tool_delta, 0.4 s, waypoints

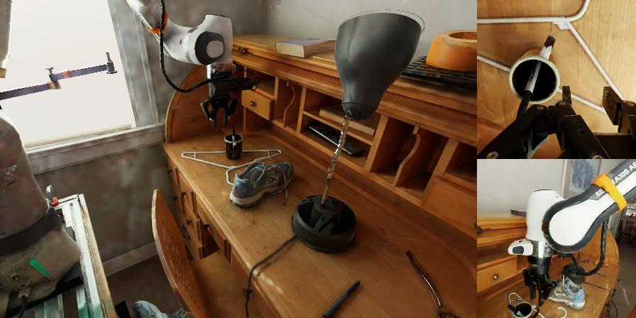R -68 382 860, -1 100 1, -88 -1 -47, 34. Camera 547, 0 53 85, 100 0 0

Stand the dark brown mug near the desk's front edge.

R490481527501502486501
